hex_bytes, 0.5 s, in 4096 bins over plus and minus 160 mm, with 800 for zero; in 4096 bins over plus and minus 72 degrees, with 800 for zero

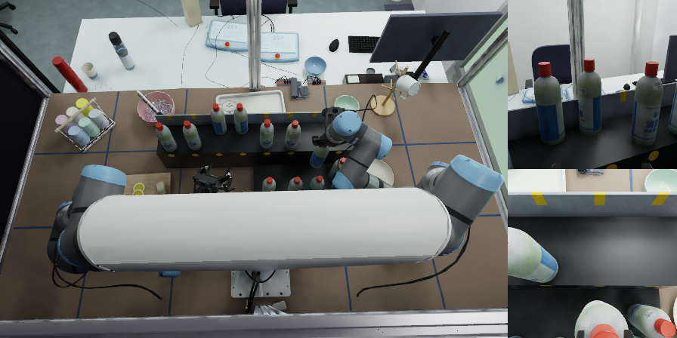R 278 1132 583, -1 97 25, 100 1 2, 38. L -148 1156 495, 30 34 89, 95 1 -33, 74. Camera 1496, -1 92 39, 100 1 0

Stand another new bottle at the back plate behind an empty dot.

DA77FE9EB800800800FFA800800800800800800288
